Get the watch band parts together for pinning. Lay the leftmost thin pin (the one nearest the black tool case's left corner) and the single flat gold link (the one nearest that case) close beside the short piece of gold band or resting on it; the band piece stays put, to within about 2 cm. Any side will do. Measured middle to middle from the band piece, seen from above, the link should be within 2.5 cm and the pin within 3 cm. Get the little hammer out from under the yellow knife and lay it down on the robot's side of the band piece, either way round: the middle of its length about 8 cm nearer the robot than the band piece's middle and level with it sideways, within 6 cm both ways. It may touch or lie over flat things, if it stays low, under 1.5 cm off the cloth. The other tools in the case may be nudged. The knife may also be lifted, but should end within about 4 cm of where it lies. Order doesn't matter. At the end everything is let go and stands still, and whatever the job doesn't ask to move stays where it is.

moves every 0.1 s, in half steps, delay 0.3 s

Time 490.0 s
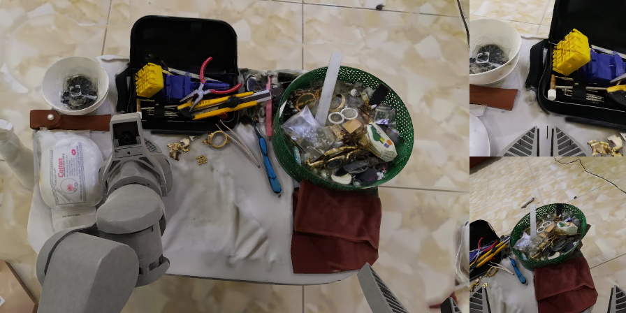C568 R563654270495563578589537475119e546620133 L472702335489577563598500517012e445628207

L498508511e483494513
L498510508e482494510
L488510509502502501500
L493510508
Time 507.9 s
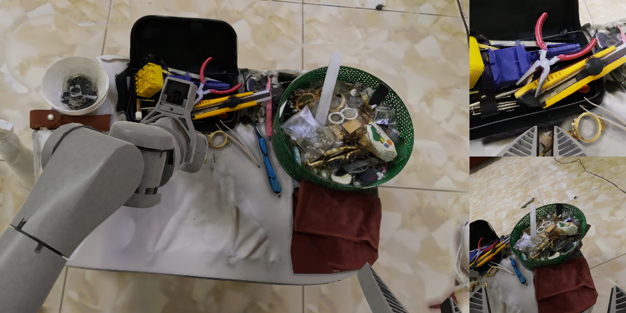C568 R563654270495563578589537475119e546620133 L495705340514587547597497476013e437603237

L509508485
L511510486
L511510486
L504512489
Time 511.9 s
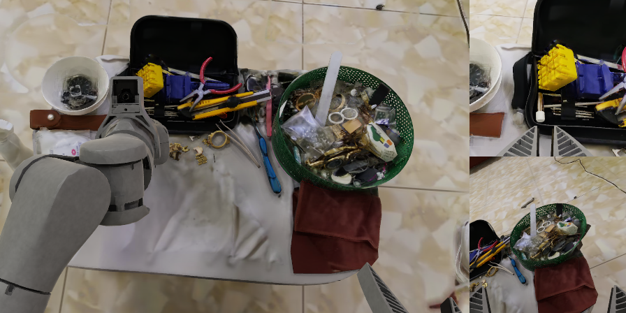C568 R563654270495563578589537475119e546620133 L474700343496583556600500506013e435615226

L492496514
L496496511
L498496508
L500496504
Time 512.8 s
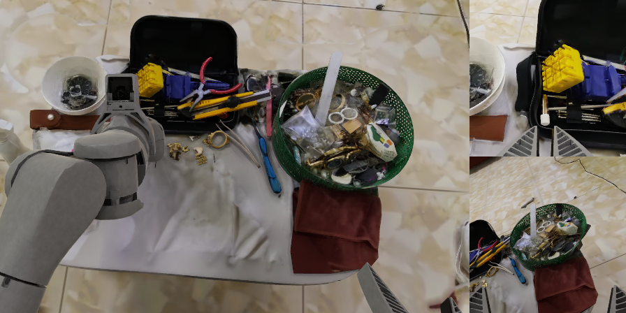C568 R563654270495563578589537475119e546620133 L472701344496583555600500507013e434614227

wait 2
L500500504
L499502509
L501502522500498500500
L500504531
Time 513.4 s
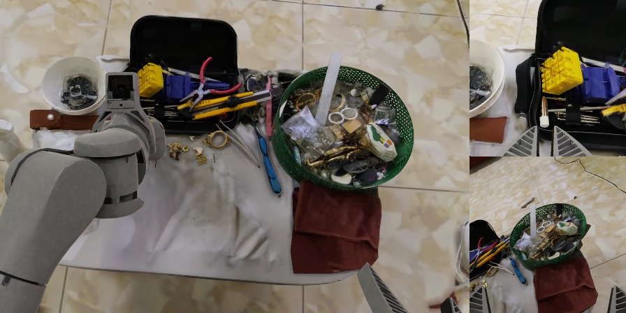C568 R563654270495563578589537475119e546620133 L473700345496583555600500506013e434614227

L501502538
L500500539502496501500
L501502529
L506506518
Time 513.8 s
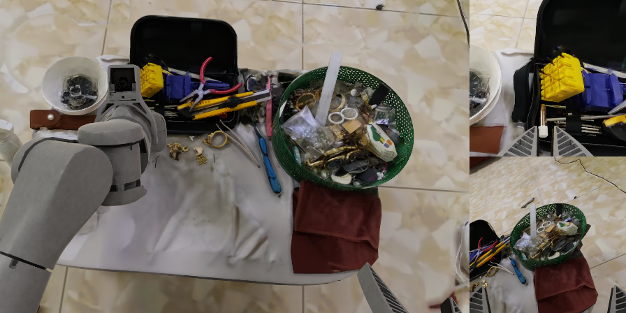C568 R563654270495563578589537475119e546620133 L473702349496583555600500507013e436610231

L500510507
L500510504
L499510502
L502506501
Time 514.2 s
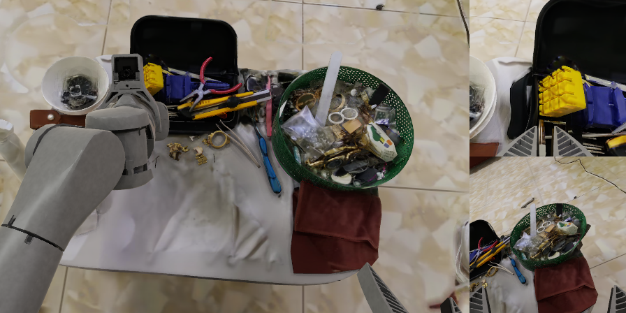C568 R563654270495563578589537475119e546620133 L473703354495583556600500509013e439605236

L502504501
L504504500
L505504499
L507502500
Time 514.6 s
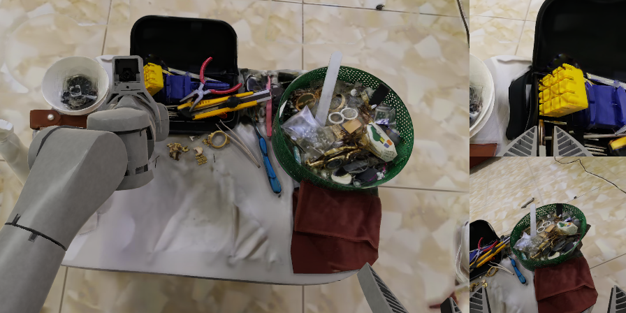C568 R563654270495563578589537475119e546620133 L473705354495583556600500509013e440603237

L508502498
L509500496
L505496496
L502496497
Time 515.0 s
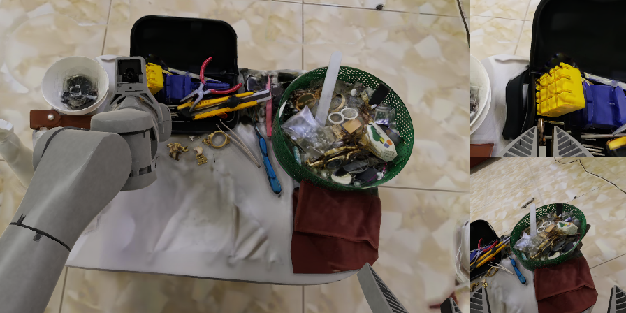C568 R563654270495563578589537475119e546620133 L474705354495583556600500509013e441603237

L495500492
L491500492
L489502491
L489504491
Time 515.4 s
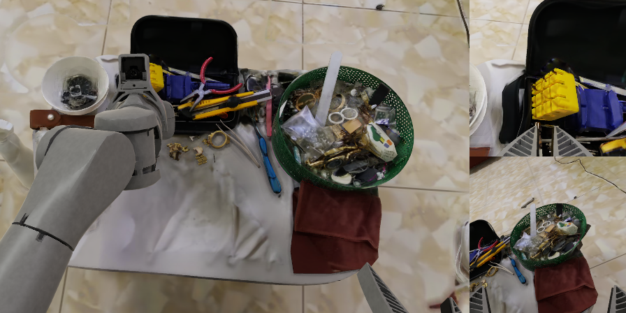C568 R563654270495563578589537475119e546620133 L475703355495582557600500508013e441603237

L491506492
L495508492
L498508492
L498506492
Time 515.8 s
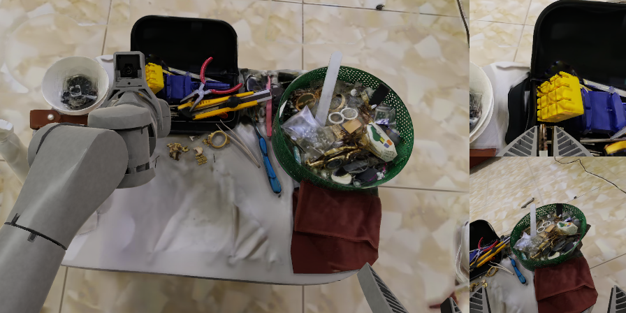C568 R563654270495563578589537475119e546620133 L473702355495582557600500509013e439604237

L500506493
L498508492
L499506495
L499504495
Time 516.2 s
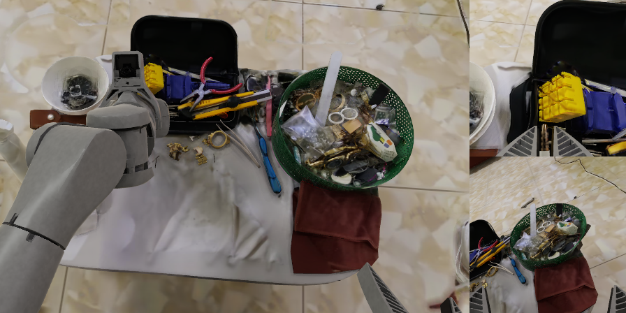C568 R563654270495563578589537475119e546620133 L473702355495582557600500509013e439604237

hold
hold
hold
hold
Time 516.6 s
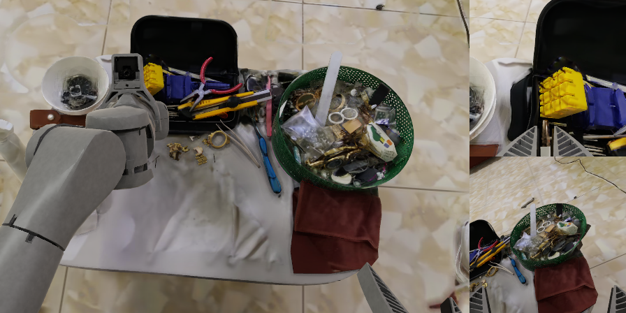C568 R563654270495563578589537475119e546620133 L473703354495583556600500509013e439604236

L501500503
hold
L502496508501502503500
L503494511502504504500
L502494513504504505500
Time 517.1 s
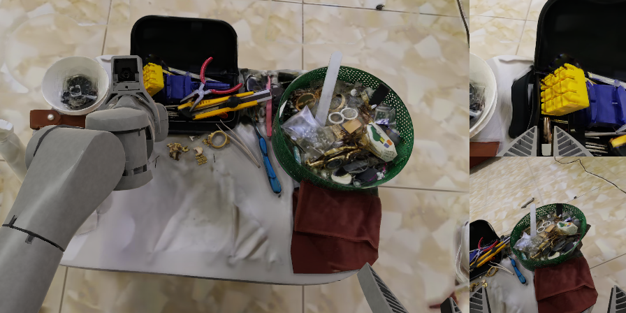C568 R563654270495563578589537475119e546620133 L472704353495583555600501509013e439604236

L500496512504502505500
L499498513504502505500
L502498513504502505500
L500496512502502504500
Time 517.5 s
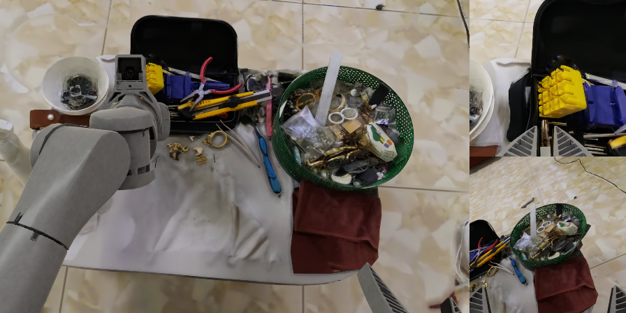C568 R563654270495563578589537475119e546620133 L473704354494583556600503507013e440603237

L502496513502502504500
L500498512
L502500508
L500502507
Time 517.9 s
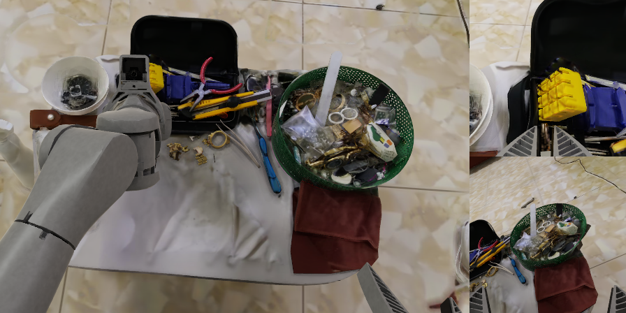C568 R563654270495563578589537475119e546620133 L473705355492582557600505506013e442602238

L501502505
L501500505
L501502503
hold
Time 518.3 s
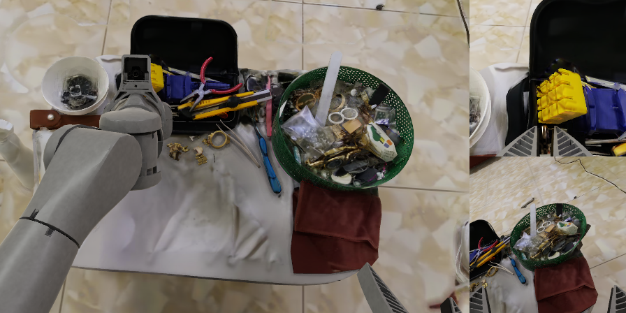C568 R563654270495563578589537475119e546620133 L473705356492581557600506506013e443600239

L502502501
L503502502
L502504501
hold
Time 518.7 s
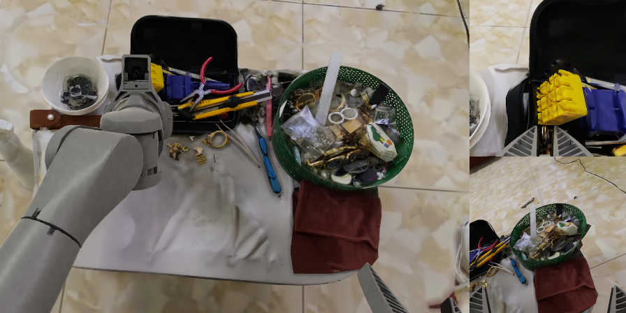C568 R563654270495563578589537475119e546620133 L473706357492581558600506506013e443600240

hold
hold
hold
L502500501501502503494
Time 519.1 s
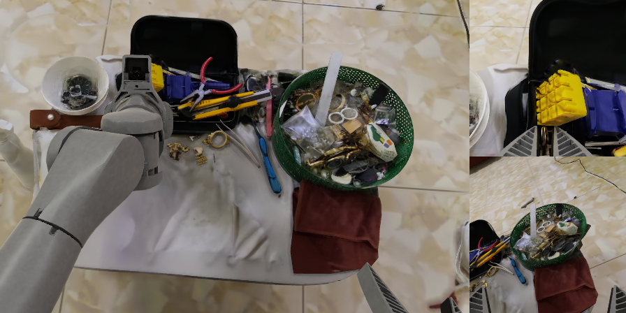C568 R563654270495563578589537475119e546620133 L473706357492581558600506506013e444599240

L500500500501502503494
L503500499500500500491
L503500499500500500493
hold
hold
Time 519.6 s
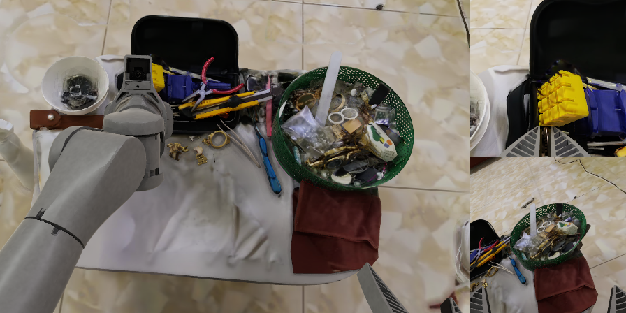C568 R563654270495563578589537475119e546620133 L473706357491581558600507505006e444599240

hold
hold
hold
hold
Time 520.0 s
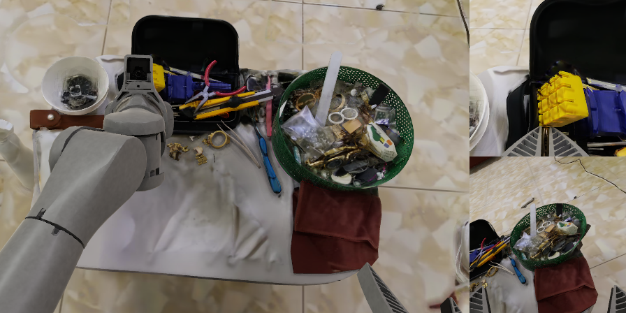C568 R563654270495563578589537475119e546620133 L473706357491581558600507505004e444599240

hold
L501500498
L501496498501500503498
L501492498501500505498
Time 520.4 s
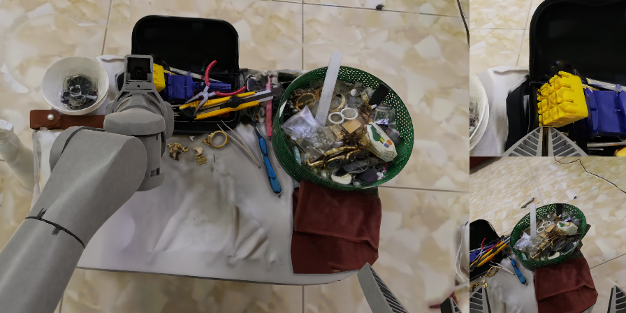C568 R563654270495563578589537475119e546620133 L473706357491581559600507505002e444599240

L502490497500500507500
L501488498499498509500
L499484502501498510500
L499478506504498509500
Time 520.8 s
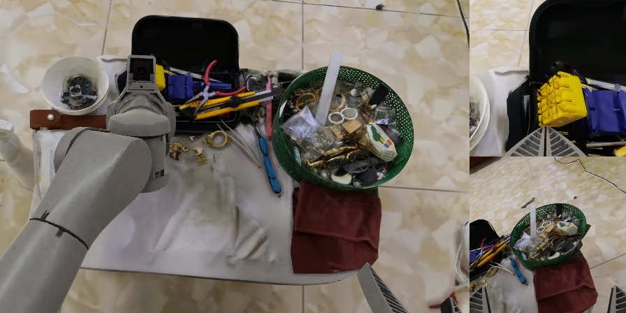C568 R563654270495563578589537475119e546620133 L473705357489580559599509505000e445599240

L498478508504500509500
L495480504503500511500
L490480501503498511500
L477476500504496512500
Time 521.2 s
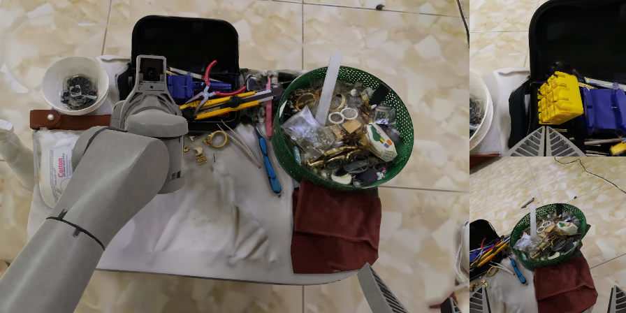C568 R563654270495563578589537475119e546620133 L474703356484580558599515507000e447599240

L468478495506496513500
L458480484503492514500
L454480479501488514500
L459478475501482514500
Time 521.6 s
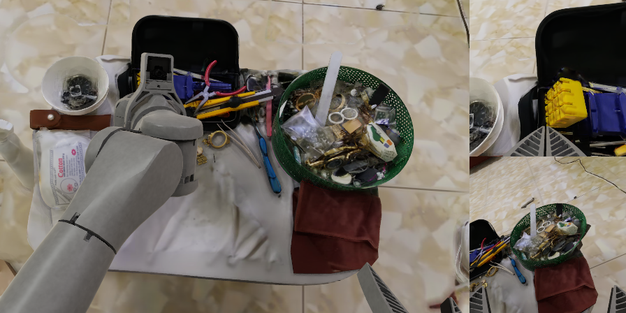C568 R563654270495563578589537475119e546620133 L472699355477577560597522509000e449600239

L465478472499480513500
L466480475499482509500
L465480484500486507500
L469486486500490504500
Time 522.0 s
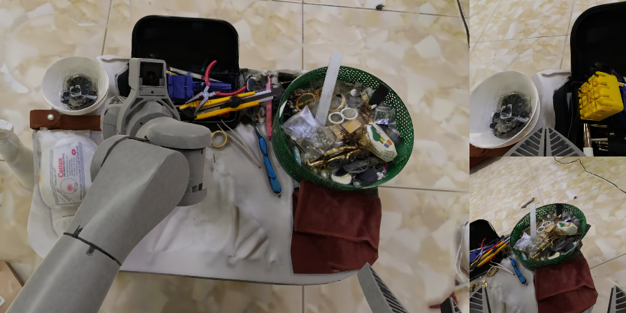C568 R563654270495563578589537475119e546620133 L463696350464574557593532518000e448604237

L474490489500492500500
L475492492500492500500
L475494492
L487494494500498500500
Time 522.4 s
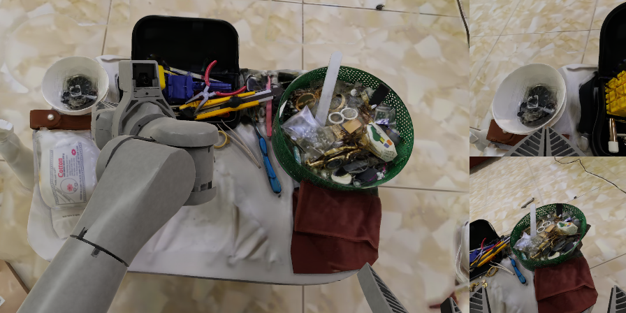C568 R563654270495563578589537475119e546620133 L458692346456573552590535526000e449605236

L486494496503498495500
L482492499502498492500
L483498497501498494500
L487496499501498494500e502524478
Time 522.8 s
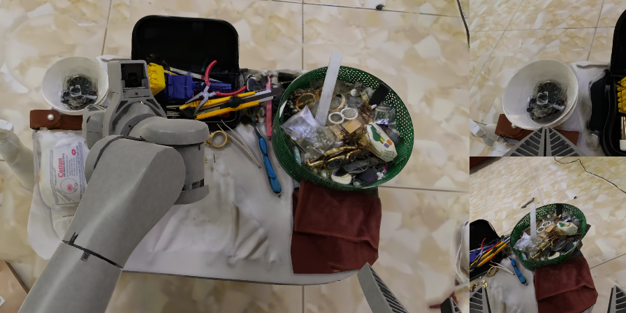C568 R563654270495563578589537475119e546620133 L455692345456574551590534529000e449608233

L487496499503498490500e503528472
L500498496502500492500
L493498496502500497500
L490498501
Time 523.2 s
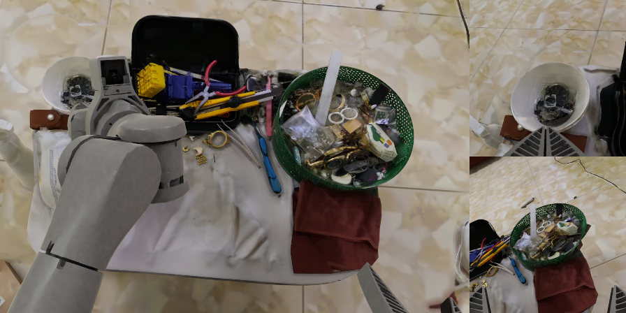C568 R563654270495563578589537475119e546620133 L452690345459575552591528530000e447612230

L492498502
L495498501
L493498503
L493498503
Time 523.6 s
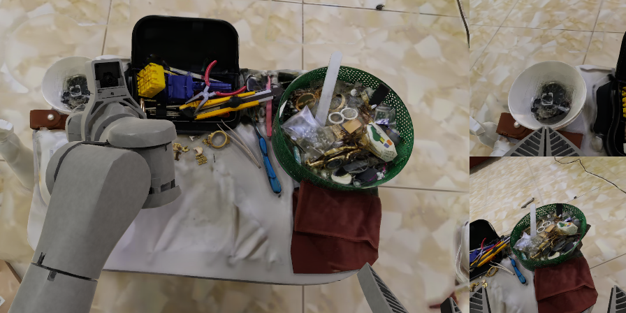C568 R563654270495563578589537475119e546620133 L452690344462576553592525530000e446615227

L495496501
L496496502
hold
hold
hold
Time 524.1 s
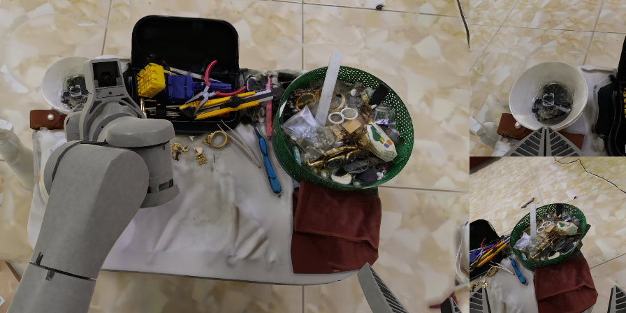C568 R563654270495563578589537475119e546620133 L452690344462576553592525530000e446615227

hold
L507502500499502497514
L514506499499504495512
L536516498498510487510
L553524497499514483500
L559526496498516480500e499514483
L556526496497516482500e499512486
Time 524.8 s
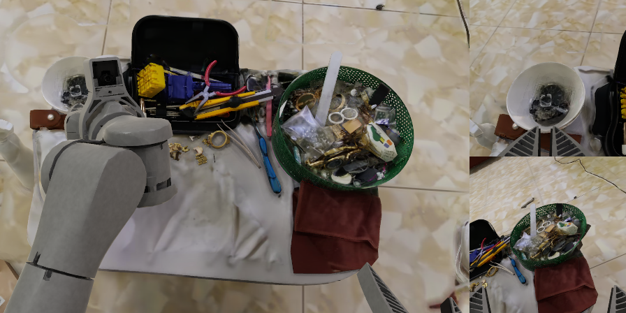C568 R563654270495563578589537475119e546620133 L454691345465577553593523528010e446615227

L551522493498512485500
L530514497500506493500
L523514497500506493500
L528512500499508490500
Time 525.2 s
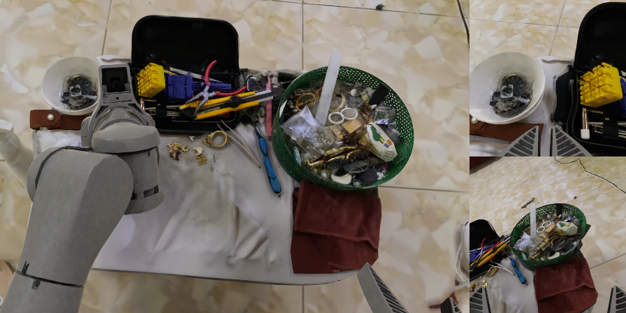C568 R563654270495563578589537475119e546620133 L464695345481581555598511518010e445617224

L525512501498506492500
L522510499499504495500
L520504502500504496500
L519502504501504494500e485496505
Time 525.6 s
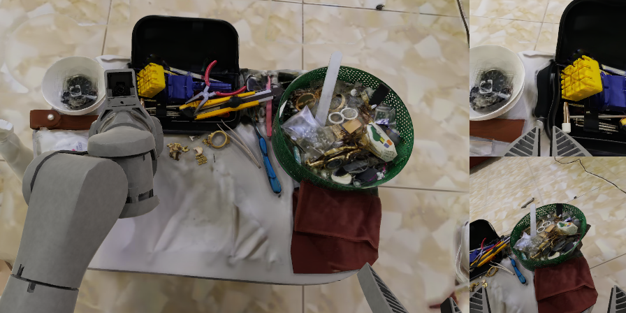C568 R563654270495563578589537475119e546620133 L469698345488582556599506514010e443617224

L517504503501504494500e484494507
L503502507
L509502505499502497500
L513500506
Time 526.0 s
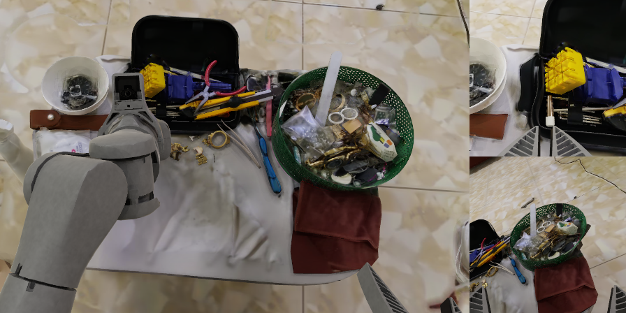C568 R563654270495563578589537475119e546620133 L473700344493583555599502511010e442617225

L509496505
L508496502
L508496502
L506498501
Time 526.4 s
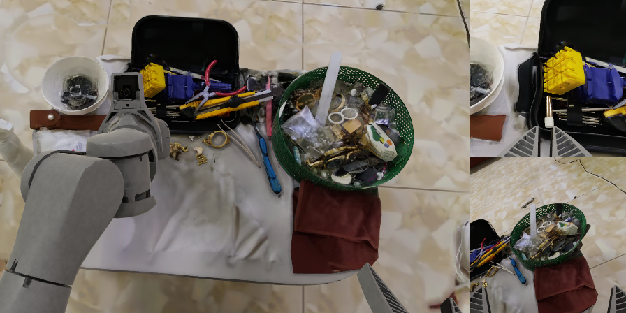C568 R563654270495563578589537475119e546620133 L473701345494583555599501510010e441616225

L506498501
L506498501
L503498502
hold
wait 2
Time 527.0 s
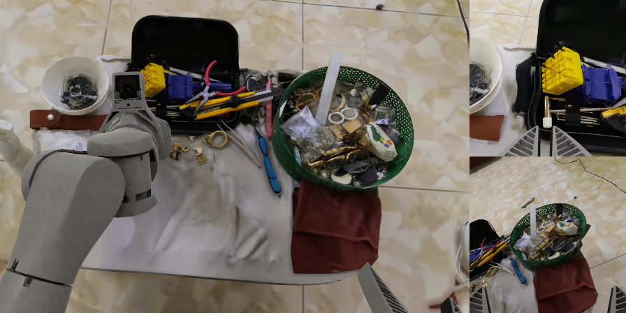C568 R563654270495563578589537475119e546620133 L474700345494583555600501510010e441616226

L500500504
L500500507
L499502518502502504500
L499502525503504507500
L493502531504502509500
L492500533504502509500
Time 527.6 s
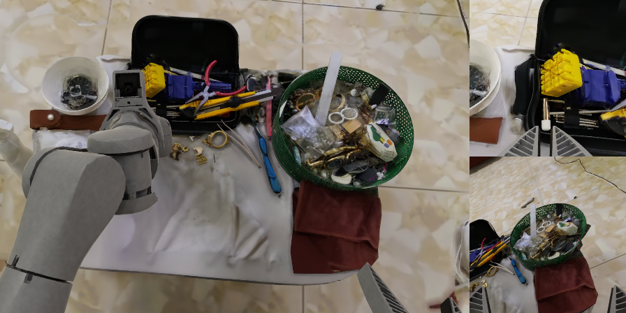C568 R563654270495563578589537475119e546620133 L474701346494583555600501509010e441615227

L495498527503502507500
L494498522
L496502519501500503500
L495502516501500505500
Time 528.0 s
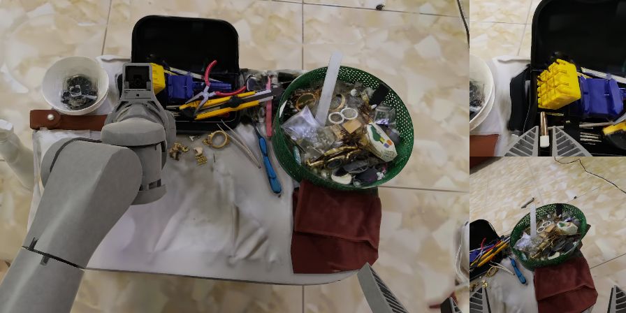C568 R563654270495563578589537475119e546620133 L474702351491582557600505507010e443610232

L496500514
L497500512
L497502512
L497504512
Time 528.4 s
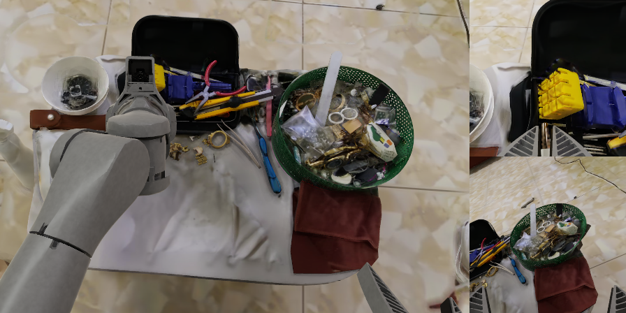C568 R563654270495563578589537475119e546620133 L474703354490581558599508507010e444606235

L498500508
L497496505
L496498502
hold
